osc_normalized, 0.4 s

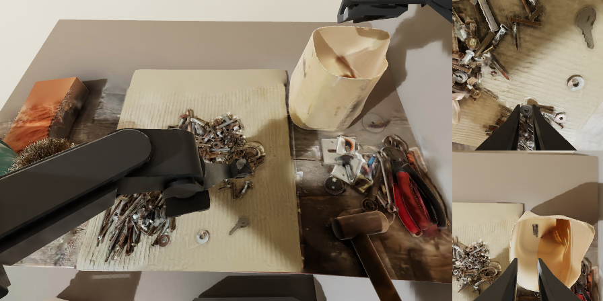R 698 -87 265, 44 1 -90, 2 -100 0, 22. L 471 172 60, 1 3 -100, -97 -22 -2, 14. Camera 355 109 507, 42 -2 -91, 0 -100 1

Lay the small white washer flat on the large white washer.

[0.000, 0.000, 0.000, 0.000, 0.000, 0.000, 0.54, -0.256, -0.074, 0.000, -0.012, 0.005, -0.005, 0.80]
